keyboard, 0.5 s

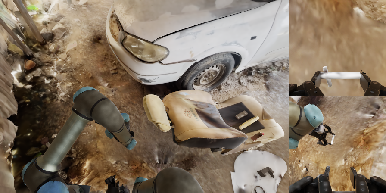R -159 966 178, -7 75 66, 48 61 -63, 40. L -157 1260 531, -4 99 -16, -91 -10 -40, 75. Camera 1171, 0 78 63, 100 0 0

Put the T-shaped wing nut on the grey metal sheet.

L> a22 r14 s13 k9 q2 l6 x10
